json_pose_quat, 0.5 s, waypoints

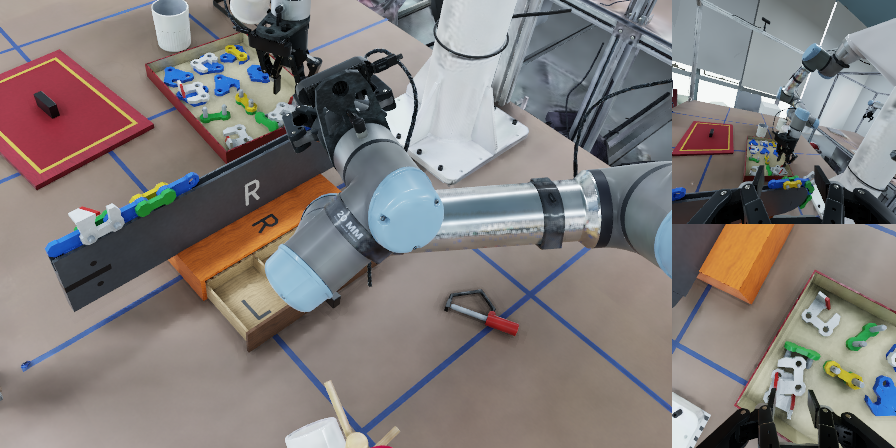R 241 -243 61, 8 6 -100, 42 -91 -2, 46. L 453 95 365, -41 -88 -23, -89 33 31, 69. Camera 936 621 904, -47 -46 -75, -75 66 7
{"right": {"position": [0.241, -0.243, 0.061], "rotation": [0.019, -0.976, -0.214, -0.044], "gripper": 0.046}, "left": {"position": [0.453, 0.095, 0.365], "rotation": [0.570, 0.524, -0.584, 0.242], "gripper": 0.069}}

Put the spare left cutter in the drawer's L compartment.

{"right": {"position": [0.243, -0.240, 0.024], "gripper": 0.062}}
